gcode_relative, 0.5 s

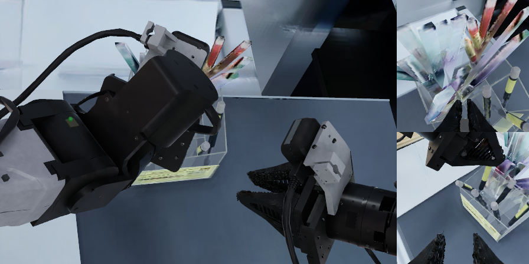R 235 -245 166, 50 67 -54, 81 -58 3, 26. L 352 -168 142, 67 -45 -59, -51 -86 7, 7. Camera -8 -2 717, 47 -29 -83, -14 -96 26

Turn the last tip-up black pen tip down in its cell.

T1 G91 G1 X-0.2 Y0.9 Z-0.2 A0.0 B0.1 C0.0 S25.8
T2 G91 G1 X-0.2 Y0.6 Z-2.9 A0.2 B0.1 C0.0 S0.0
